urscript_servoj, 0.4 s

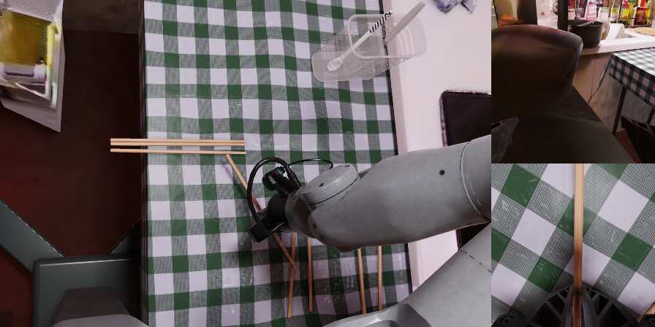R joints 32 -47 -102 -128 107 2 -15, 184 -293 39, 4 5 -100, 51 -86 -2, 5. L joints 160 -58 -134 -107 -48 -12 -45, 244 398 178, 88 -37 -30, -38 -92 3, 83. Camera 150 14 857, 14 -32 -94, -6 -95 31
servoj([0.5550, -0.8259, -1.7795, -2.2359, 1.8753, 0.0303, -0.2659]) # right
rq_move(240) # right
servoj([2.7852, -1.0052, -2.3343, -1.8750, -0.8373, -0.2176, -0.7809]) # left
rq_move(0) # left

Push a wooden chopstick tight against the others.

servoj([0.4057, -1.1905, -1.4048, -2.0412, 1.5481, 0.2778, -0.0556]) # right
rq_move(255) # right
